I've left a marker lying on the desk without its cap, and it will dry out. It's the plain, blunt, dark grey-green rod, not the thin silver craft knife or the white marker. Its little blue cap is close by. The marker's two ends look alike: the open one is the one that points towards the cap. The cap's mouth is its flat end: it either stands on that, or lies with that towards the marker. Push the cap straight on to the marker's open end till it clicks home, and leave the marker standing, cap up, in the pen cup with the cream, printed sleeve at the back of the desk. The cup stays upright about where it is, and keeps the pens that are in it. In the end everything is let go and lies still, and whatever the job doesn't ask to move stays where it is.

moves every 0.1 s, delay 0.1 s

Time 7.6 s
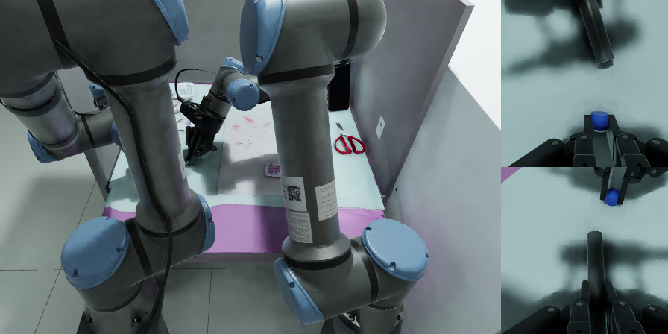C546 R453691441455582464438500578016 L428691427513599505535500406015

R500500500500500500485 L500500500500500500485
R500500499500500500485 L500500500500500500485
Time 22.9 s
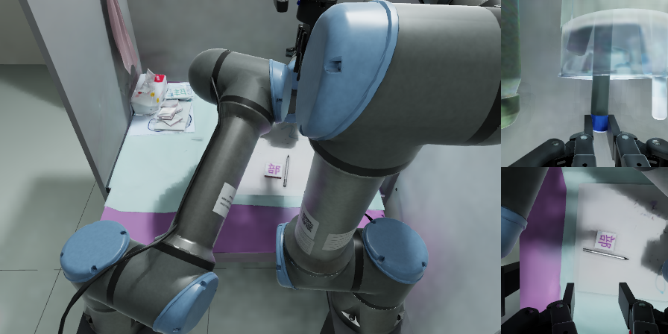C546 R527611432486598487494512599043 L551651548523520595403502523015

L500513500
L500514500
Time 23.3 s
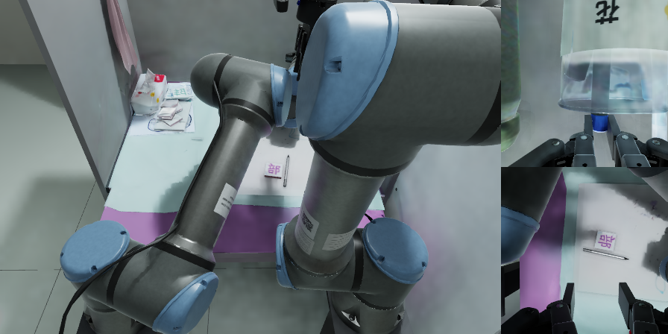C546 R527611432486598487494512599043 L551656548523521595403502523015

L500502500500500501514
L500500500500500501512
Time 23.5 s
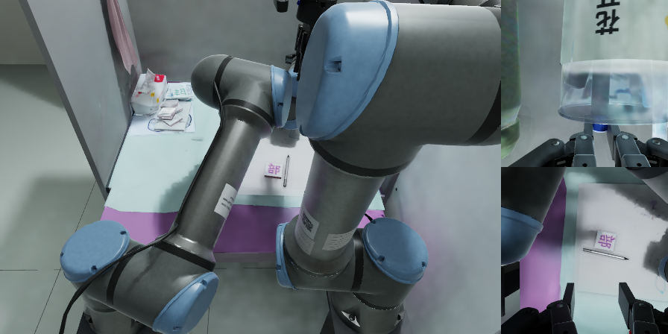C546 R527611432486598487494512599043 L551656548522520595403502523015

L500498500500500501512
L500496500
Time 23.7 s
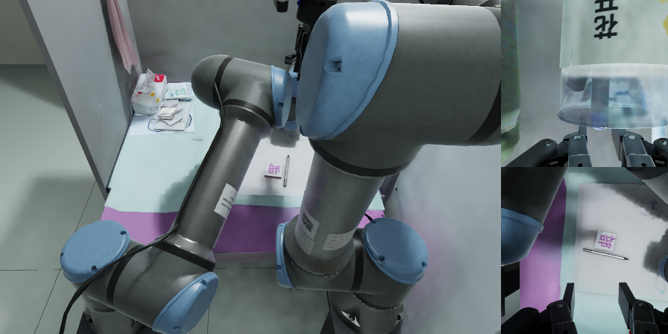C546 R527611432486598487494512599043 L551657548522521595403501523027

L500491500
L500485500
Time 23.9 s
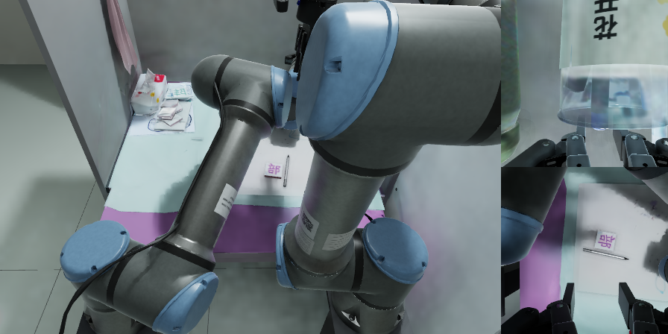C546 R527611432486598487494512599043 L551656548522521595403501523027

L499473496
L499465493499500500500
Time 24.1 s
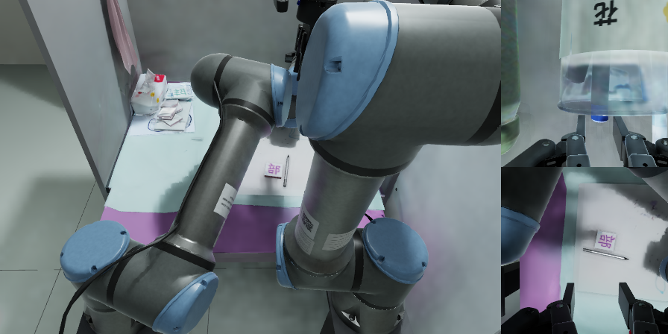C546 R527611432486598487494512599043 L551653548522521595403501523027

L497461486493500501500
L496463482488500502500
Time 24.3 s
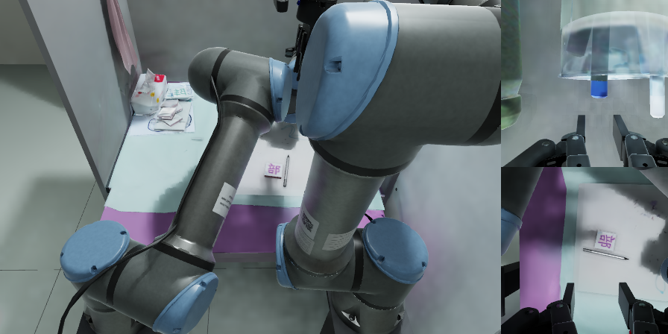C546 R527611432486598487494512599043 L551647546522523595403501523027

L494465478485500503514
L495466478485500503514
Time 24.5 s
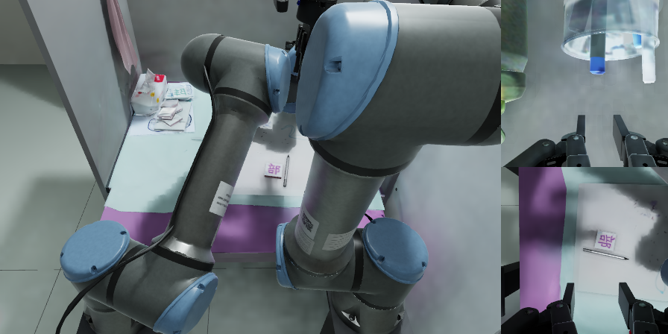C546 R527611432486598487494512599043 L550641542521533592403501522028

L496474482489500502517
L498481486492500501505
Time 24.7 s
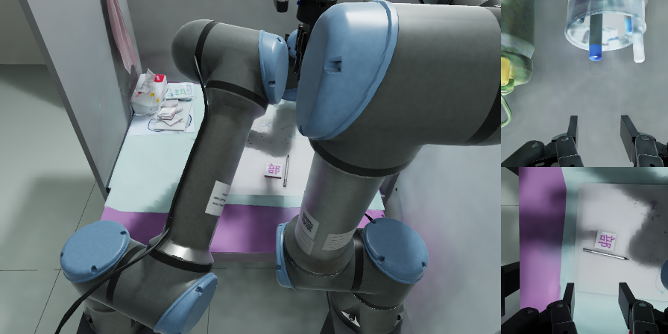C546 R527611432486598487494512599043 L549635539521542589402501522041

L500490493
L500494497
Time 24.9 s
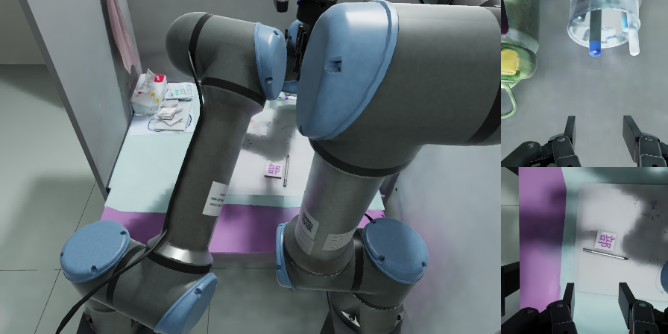C546 R527611432486598487494512599042 L549634537520544587402502522045

L500497500
L500497500
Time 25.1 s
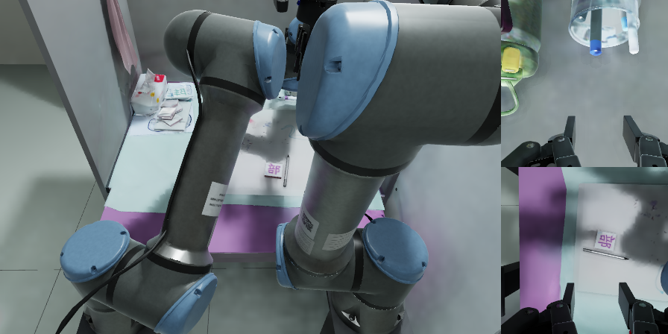C546 R527611432486598487494512599042 L549634537520544587402502522045

L500497500
L500498500
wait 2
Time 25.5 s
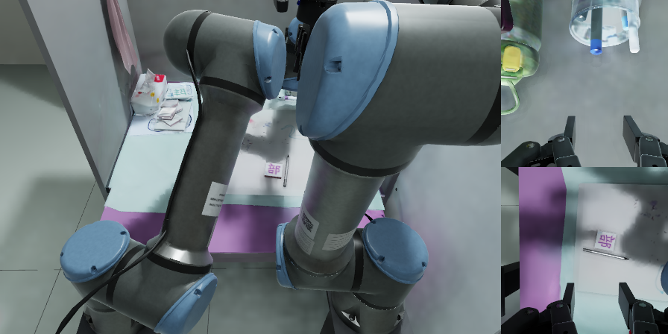C546 R527611432486598487494512599042 L549633537521544587402502522045

hold
hold
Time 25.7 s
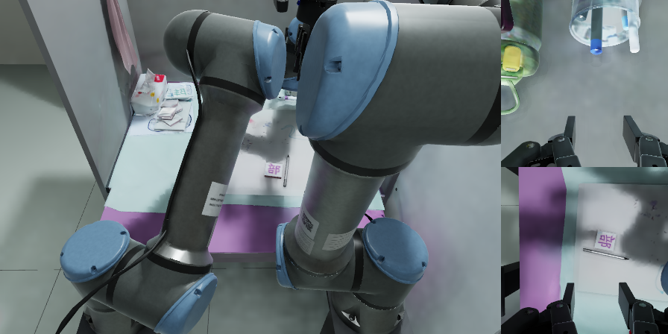C546 R527611432486598487494512599042 L549633537521544587402502522045

hold
hold
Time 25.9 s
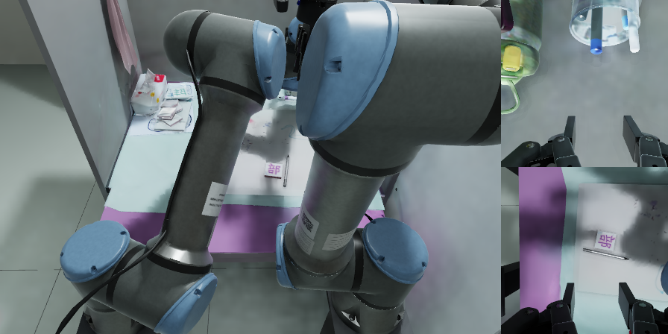C546 R527611432486598487494512599042 L549633537521544587402502522045

hold
hold
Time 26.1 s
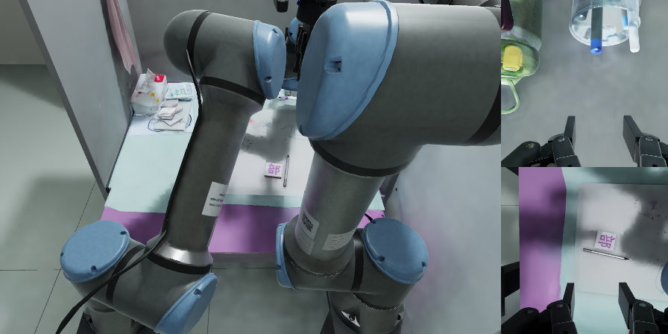C546 R527611432486598487494512599042 L549633537521544587402502522045

hold
hold
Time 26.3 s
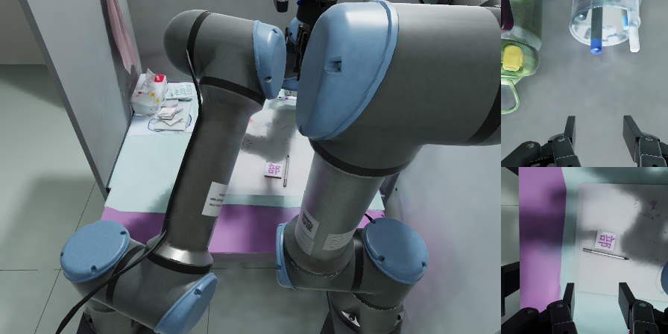C546 R527611432486598487494512599042 L549633537521544587402502522045

hold
hold
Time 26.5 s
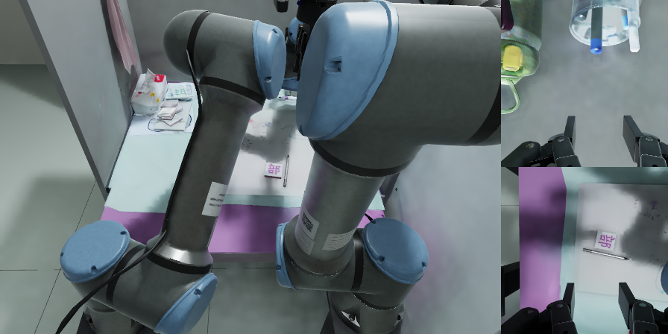C546 R527611432486598487494512599042 L549633537521544587402502522045

done
